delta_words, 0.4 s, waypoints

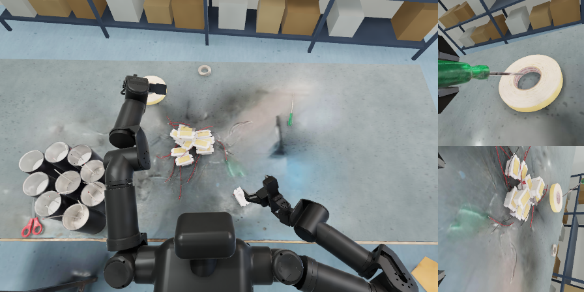R 160 993 298, -45 54 71, 84 0 54, 107. L -397 893 743, -39 69 61, -13 61 -78, 31. Camera 1132, 1 90 43, 100 -1 0

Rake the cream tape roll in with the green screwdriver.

R right 0 close 1 L left 1 down 37 away 2 ccw 1 close 31
